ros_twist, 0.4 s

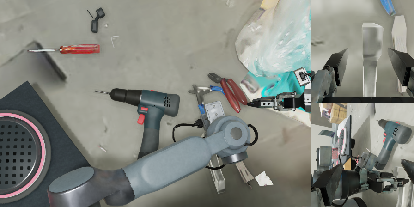R 323 -234 252, 31 88 -36, 20 -43 -88, 83. L 270 -123 80, 8 1 -100, 0 -100 -1, 55. Camera 141 76 1336, 22 -7 -97, -28 -96 0

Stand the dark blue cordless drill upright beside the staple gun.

right_twist: {linear: {x: 0.000, y: 0.000, z: 0.000}, angular: {x: 0.00, y: 0.00, z: 0.00}}
right_gripper: {position: 0.084}
left_twist: {linear: {x: 0.071, y: 0.068, z: 0.114}, angular: {x: -0.26, y: -0.12, z: -0.33}}
left_gripper: {position: 0.056}
